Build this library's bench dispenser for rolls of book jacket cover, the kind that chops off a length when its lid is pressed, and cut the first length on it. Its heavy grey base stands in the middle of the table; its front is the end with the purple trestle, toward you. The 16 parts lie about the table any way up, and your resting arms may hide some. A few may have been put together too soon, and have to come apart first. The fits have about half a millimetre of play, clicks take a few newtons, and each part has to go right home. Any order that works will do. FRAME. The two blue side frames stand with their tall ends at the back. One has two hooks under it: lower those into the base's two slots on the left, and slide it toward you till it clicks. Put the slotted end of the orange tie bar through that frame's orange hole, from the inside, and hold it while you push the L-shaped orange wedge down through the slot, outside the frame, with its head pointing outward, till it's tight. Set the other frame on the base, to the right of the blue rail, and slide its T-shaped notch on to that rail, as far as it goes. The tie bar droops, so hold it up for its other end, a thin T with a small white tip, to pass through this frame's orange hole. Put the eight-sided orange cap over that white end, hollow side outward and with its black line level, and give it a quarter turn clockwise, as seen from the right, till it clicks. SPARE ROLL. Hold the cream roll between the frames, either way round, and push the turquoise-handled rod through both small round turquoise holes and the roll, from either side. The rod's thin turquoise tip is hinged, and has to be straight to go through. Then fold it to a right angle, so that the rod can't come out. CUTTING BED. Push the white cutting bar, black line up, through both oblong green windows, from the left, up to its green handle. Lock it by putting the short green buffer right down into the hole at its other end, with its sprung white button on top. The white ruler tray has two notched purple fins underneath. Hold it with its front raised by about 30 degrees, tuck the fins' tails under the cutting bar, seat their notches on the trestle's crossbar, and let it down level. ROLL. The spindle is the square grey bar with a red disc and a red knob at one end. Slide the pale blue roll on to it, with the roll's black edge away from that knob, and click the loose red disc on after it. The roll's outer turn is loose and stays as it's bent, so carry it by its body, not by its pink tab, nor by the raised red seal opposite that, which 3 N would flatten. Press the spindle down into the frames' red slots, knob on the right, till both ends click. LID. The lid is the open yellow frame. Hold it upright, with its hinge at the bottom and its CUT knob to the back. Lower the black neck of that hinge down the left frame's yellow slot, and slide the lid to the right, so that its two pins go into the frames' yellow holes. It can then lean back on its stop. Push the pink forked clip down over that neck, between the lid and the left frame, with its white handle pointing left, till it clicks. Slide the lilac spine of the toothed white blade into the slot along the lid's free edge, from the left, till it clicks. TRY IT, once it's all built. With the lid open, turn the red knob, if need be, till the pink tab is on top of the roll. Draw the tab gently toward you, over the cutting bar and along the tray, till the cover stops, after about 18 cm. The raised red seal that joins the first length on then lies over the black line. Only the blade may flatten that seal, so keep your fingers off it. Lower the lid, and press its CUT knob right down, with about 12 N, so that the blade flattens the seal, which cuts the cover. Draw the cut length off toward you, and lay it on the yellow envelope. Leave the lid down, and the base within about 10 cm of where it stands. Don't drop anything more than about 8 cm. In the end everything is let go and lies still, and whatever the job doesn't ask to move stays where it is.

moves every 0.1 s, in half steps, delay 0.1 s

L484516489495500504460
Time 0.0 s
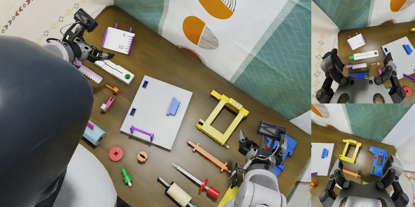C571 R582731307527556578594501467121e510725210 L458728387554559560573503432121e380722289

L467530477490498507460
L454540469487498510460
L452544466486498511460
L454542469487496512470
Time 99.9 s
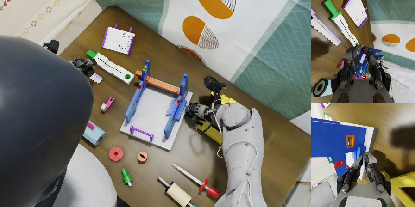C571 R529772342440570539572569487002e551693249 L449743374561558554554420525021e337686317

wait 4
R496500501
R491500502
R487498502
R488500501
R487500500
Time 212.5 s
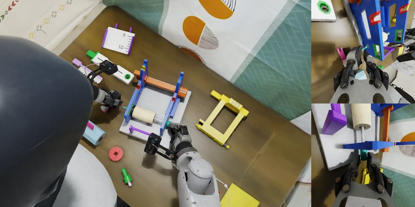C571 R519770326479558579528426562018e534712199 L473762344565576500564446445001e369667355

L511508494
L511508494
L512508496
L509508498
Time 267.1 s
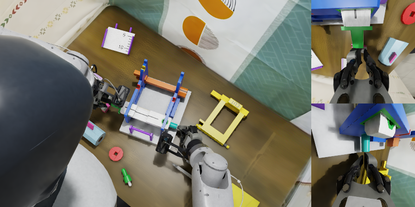C571 R527775326474565572528434570002e538711204 L459763342526596493464503407002e375663358

hold
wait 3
R498500501 L508500497
R497500502 L514500495
L515500494
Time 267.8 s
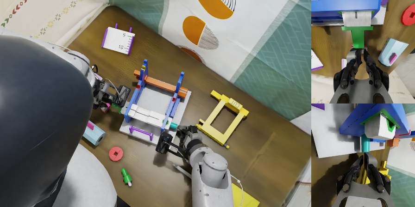C571 R527775326474564572528434569002e538711204 L460763342526596493464503407002e376663359

L514500495
L508500497
L506500498
L508502497
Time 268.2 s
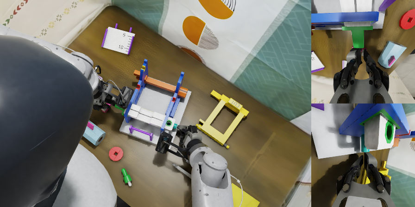C571 R527775326474564572528434570002e538711205 L462763341526596493464503407002e378664359

L509500496
L508500497
L504500499
hold
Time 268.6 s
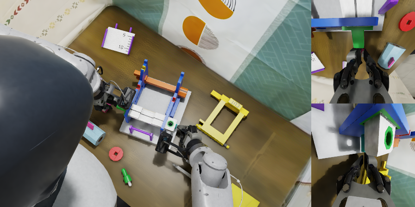C571 R527775326474565572528434570002e538711204 L463763340526596493464503407002e379664359

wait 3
R512498496 L488500504
R526498491 L476500508
R535484486500508503500 L472492499492496496500
R536470485499516506500 L475486487485492494500
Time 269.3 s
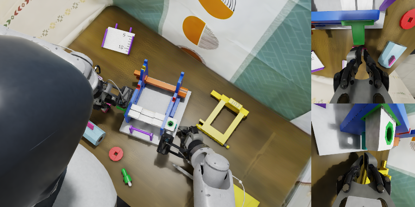C571 R530774325474564572530434569002e538710203 L461763340527596491465501406002e376663358

R521448484498524511538 L487478472476488491526
R510434483496530515538 L501472459470488487526
R500456490499516508526 L502482476484492492516
R500456490497516510507 L503480475482490493500
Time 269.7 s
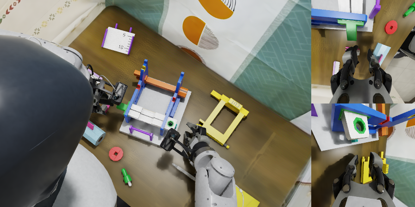C571 R532763322481564575545438564038e536709197 L460758335535591479472489405027e369662356

R503442488492524516500 L509472463473486491500
R501450494497516512500 L505480476482492493500
R500452493495514514500 L507478480482490493500
R502440486488520521500e506492495 L515466471473482491500
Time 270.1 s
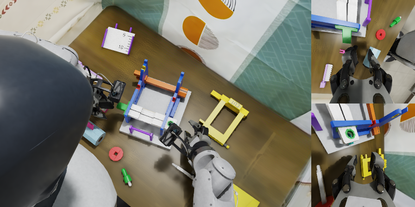C571 R532755319484567572560448561039e534710195 L462753329543585468479475405027e365662355

R502422489488520524500e522486503 L517462470469480489500
R506424485484516522500 L518462471470480490500
R505422486483512523500 L520462477471478492500
R505422486481508524500 L523460480473478491500
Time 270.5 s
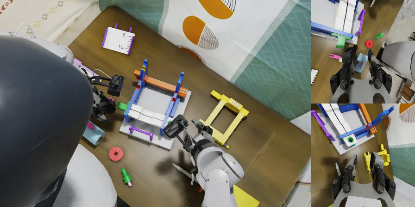C571 R530740316478572565576470558039e539707197 L467744324555572458491455411027e362663353

R510422487481502524500e567450525 L522464486472476493500
R512424486483496523500e574436524 L523464487472476493500
R515434484480490520500 L526466491474476495500
R512438483480486520500 L525470493473474498500
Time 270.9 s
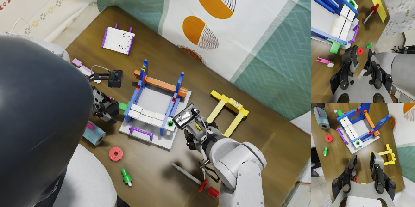C571 R529726312460575553577496564039e549698203 L473736321566560455504438422027e360663352

R512444486485480516500e553436530 L526472495473474498500
R513450488486476515500e547434529 L526474498473474498500
R515464486487480510500 L527478502476472501500
R512472493492486506500 L525484503477472503500
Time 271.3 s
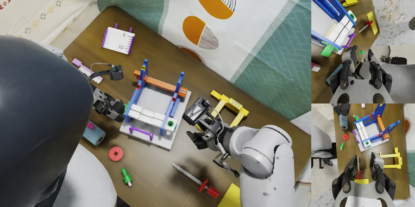C571 R529716308444574536564512575039e558688208 L479731322576552460519424438027e360664352

R506484498498492504500 L524486502477472503500
R505494504e513468498 L524492505475472504500
Re514462489 L521496504476474505500
R510502497 L519502506479472508500
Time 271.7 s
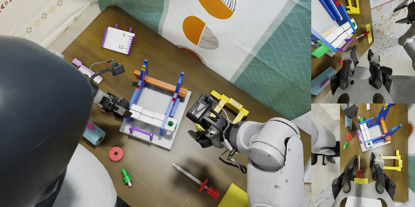C571 R529714308440573533561514578039e560684210 L484729324582548468532416457027e360666352

R509500498 L516506505477472510500
R504500499 L515510504478474511500
Re508474494 L511516504480474513500
Re510470493 L508518501478474514500
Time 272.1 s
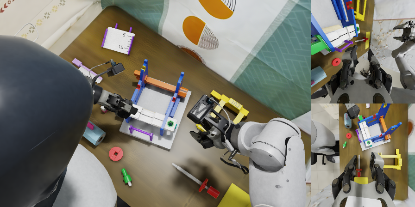C571 R529714308440573534561514578039e561682210 L487732327583551478547414479027e362669352

R506500498 L504526499480474517500
R500500500 L502528496482474519500
R500500500 L497532490481476522500
L495536486481478522500
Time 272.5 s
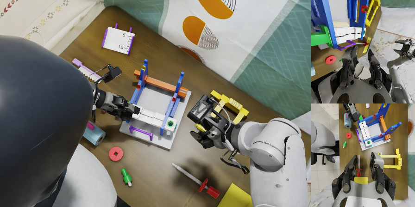C571 R530714308441573534561514578039e562679209 L487738327578561487561421502027e365673352

Re508478497 L494538479484478522500
Re506478498 L491542474484478525500
L489542466482482526500
L486542465483484528500
